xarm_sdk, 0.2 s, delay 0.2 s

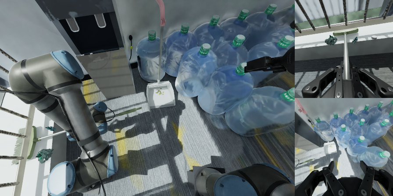R 381 -375 726, 49 1 -87, 2 -100 0, 88. L 259 542 204, -35 77 -54, 93 33 -13, 23. Camera 75 -31 1065, 47 7 -88, 7 -100 -5
right.set_servo_cartesian([380.8, -374.5, 726.5, -180.0, -29.3, 0.9])
right.set_gripper_position(850)
left.set_servo_cartesian([259.0, 542.4, 203.7, -166.0, -56.1, 97.8])
left.set_gripper_position(221)

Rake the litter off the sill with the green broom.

left.set_servo_cartesian([360.9, 586.8, 220.1, -169.5, -53.8, 91.3])
left.set_gripper_position(4)
